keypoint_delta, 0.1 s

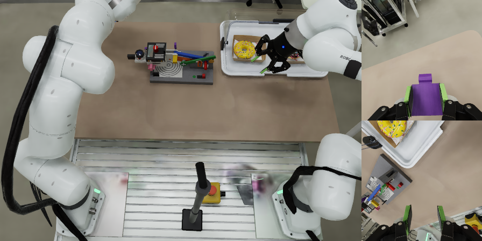R 279 851 609, -42 91 6, 60 33 -73, 48. L -402 962 852, -73 68 -6, 17 26 95, 47. Camera 1051, 0 91 42, 100 0 0

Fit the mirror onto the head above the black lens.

R500500500497498503502501497 L511477491497492461504508541
